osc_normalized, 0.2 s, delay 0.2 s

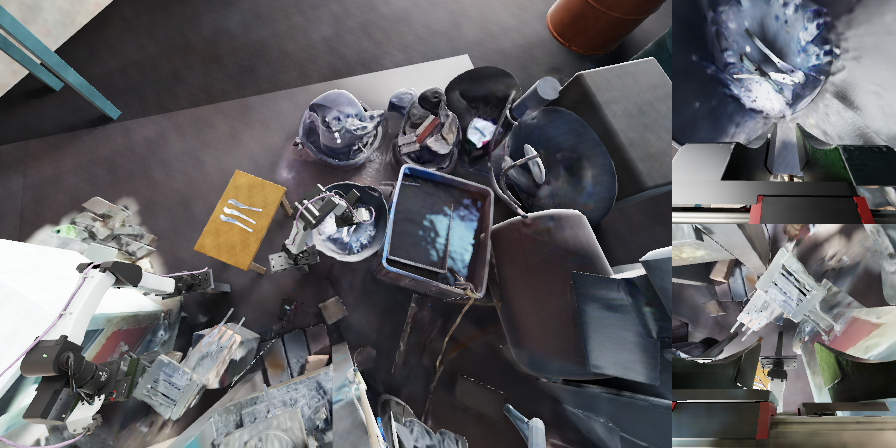R 276 -273 589, 48 -1 -88, -1 -100 0, 87. L -131 481 183, 8 23 -97, 99 -14 5, 30. Camera 221 358 1477, -26 7 -96, 24 97 1

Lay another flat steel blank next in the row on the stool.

[0.000, 0.000, 0.000, 0.000, 0.000, 0.000, -1.00, -0.002, -0.020, -0.183, 0.008, 0.002, 0.234, 0.31]
